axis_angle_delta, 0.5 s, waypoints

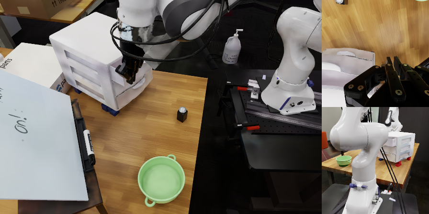R 615 168 318, 16 -8 -98, 48 88 1, 12. Camera 516 707 789, 1 -67 -74, -100 -1 0

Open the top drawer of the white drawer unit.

position: -1.0 -13.1 2.1; rotation: -0.24 -0.21 -0.95 5.2; gripper: 0.6
